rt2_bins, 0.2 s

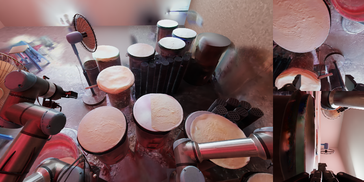R 237 -798 847, 50 87 1, 0 -1 100, 1. L 374 375 1163, 48 3 -88, -1 100 2, 87. Camera -60 -31 1703, 67 1 -75, 0 -100 -1

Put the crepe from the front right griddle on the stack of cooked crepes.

0 128 128 137 128 128 128 255 128 128 128 128 128 128 1
